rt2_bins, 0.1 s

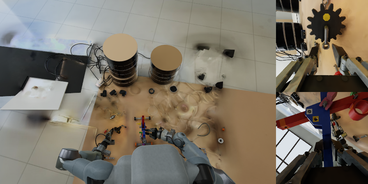R 281 1 222, 31 86 -40, -80 1 -60, 18. L 337 279 37, 81 -37 -45, -45 10 -89, 28. Camera 66 52 1517, 40 -2 -92, -5 -100 0

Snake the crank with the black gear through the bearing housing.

0 128 128 128 128 128 128 255 129 128 128 128 128 128 184
